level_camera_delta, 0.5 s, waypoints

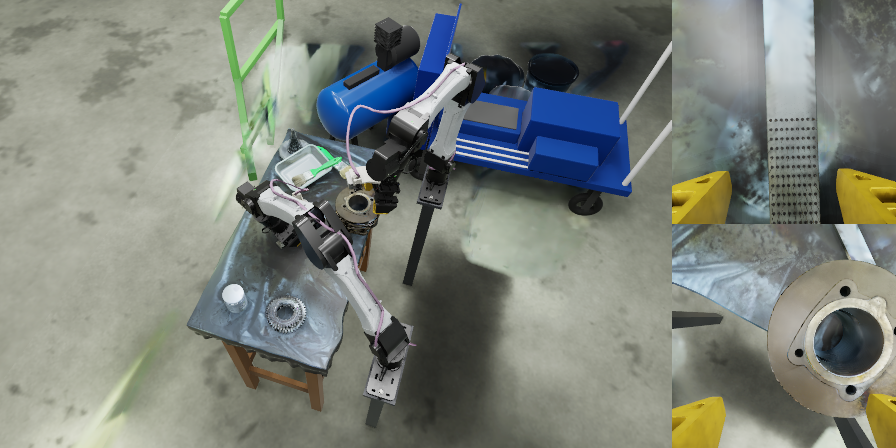R 99 1002 771, -33 94 -8, -23 0 97, 73. L -129 1167 774, 34 90 26, 62 0 -78, 54. Camera 1187, 0 82 57, 100 0 0

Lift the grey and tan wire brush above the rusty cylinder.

R500500500500500500501 L505506498498499498499
